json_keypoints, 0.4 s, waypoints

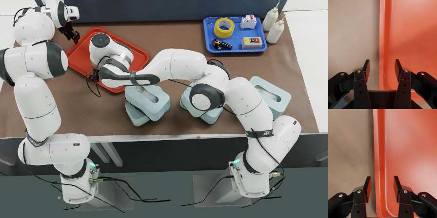R 426 319 68, 14 25 -96, 81 -58 -4, 41. L 674 490 62, 3 0 -100, -55 -84 -2, 48. Camera -292 11 1175, 43 -1 -90, -2 -100 0
{"right": {"points": [409.3, 289.6, 182.6, 401.1, 336.9, 68.6, 450.2, 301.6, 66.4]}, "left": {"points": [670.3, 489.9, 182.1, 655.7, 461.3, 61.7, 692.7, 517.8, 62.7]}}

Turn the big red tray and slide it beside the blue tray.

{"right": {"points": [402.7, 305.8, 178.1, 396.0, 349.6, 62.5, 446.3, 315.9, 62.7]}, "left": {"points": [663.6, 500.6, 178.5, 644.1, 472.3, 58.6, 682.0, 528.7, 58.4]}}
